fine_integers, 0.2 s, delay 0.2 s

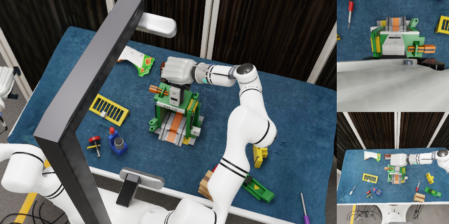R 468 -24 296, 0 -4 -100, 4 100 -4, 48, tips -14 69 142, -26 133 141, -27 81 80, -45 84 77, -63 89 72. L 316 493 271, 46 -10 -88, 88 20 43, 63, tips 12 64 143, 25 141 142, 30 85 81, 49 88 78, 67 93 74. Camera -295 -242 1502, 47 16 -87, 31 -95 0
46832,-2423,29614,702,31372,-635,4842,-1439,6914,14203,-2645,13273,14119,-2724,8062,8032,-4521,8413,7690,-6319,8859,7179,31551,49278,27113,17280,20630,3058,6262,1200,6399,14335,2463,14142,14208,3044,8528,8106,4880,8837,7846,6653,9321,7398

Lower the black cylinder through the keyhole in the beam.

46825,-2405,28898,697,31414,-622,2582,-1441,6827,14226,-2642,13192,14106,-2722,8063,8027,-4520,8413,7688,-6316,8859,7174,31558,49289,27127,17270,20633,3061,6882,1201,6458,14325,2466,14054,14203,3044,8528,8106,4878,8837,7840,6653,9321,7398
